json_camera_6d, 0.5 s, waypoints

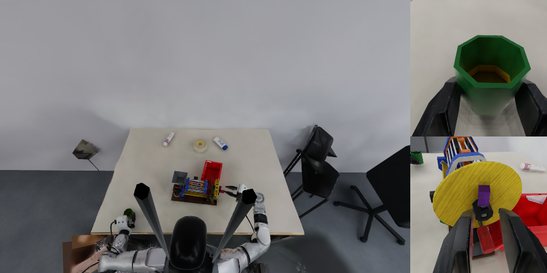R 119 296 923, -92 -18 35, 36 -76 54, 21. L -436 453 965, -13 -44 89, 99 -11 9, 46. Camera 1061, 1 -65 -76
{"right": {"position": [0.119, 0.296, 0.923], "rotation": [-0.170, -0.623, -0.763, 0.360, -0.760, 0.541], "gripper": 0.021}, "left": {"position": [-0.436, 0.453, 0.965], "rotation": [-0.053, -0.891, -0.451, 0.990, -0.105, 0.092], "gripper": 0.046}}

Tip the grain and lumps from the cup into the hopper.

{"right": {"position": [0.120, 0.296, 0.923], "rotation": [-0.170, -0.624, -0.763, 0.360, -0.760, 0.541], "gripper": 0.020}, "left": {"position": [-0.440, 0.457, 0.964], "rotation": [-0.065, -0.884, -0.463, 0.984, -0.133, 0.117], "gripper": 0.001}}
